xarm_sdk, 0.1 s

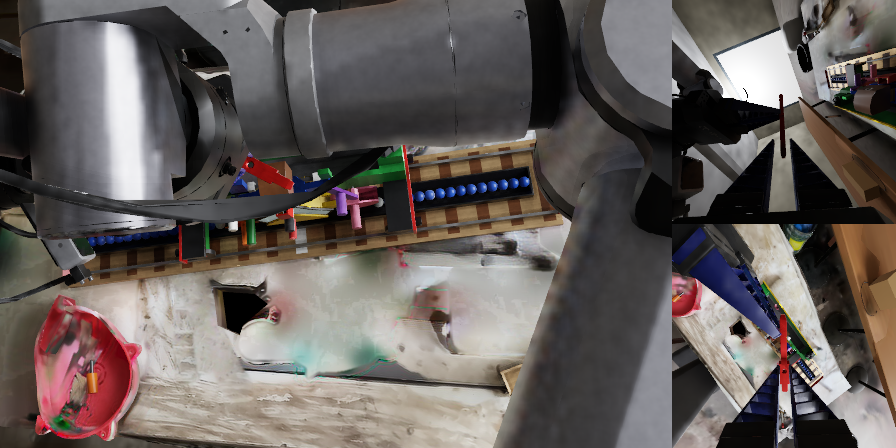R 354 -15 316, 29 13 -95, 86 -47 20, 15. L 371 43 319, 7 -99 -13, 30 14 -94, 25. Camera 142 -205 855, 26 17 -95, 3 -99 -17
right.set_servo_cartesian([354.2, -15.2, 315.9, 168.1, -14.8, 64.3])
right.set_gripper_position(121)
left.set_servo_cartesian([371.0, 42.9, 318.7, -97.9, 17.8, -178.4])
left.set_gripper_position(202)

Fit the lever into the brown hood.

right.set_servo_cartesian([354.2, -15.2, 315.9, 168.0, -14.7, 64.3])
right.set_gripper_position(0)
left.set_servo_cartesian([371.2, 37.7, 317.8, -97.7, 17.8, -178.4])
left.set_gripper_position(198)
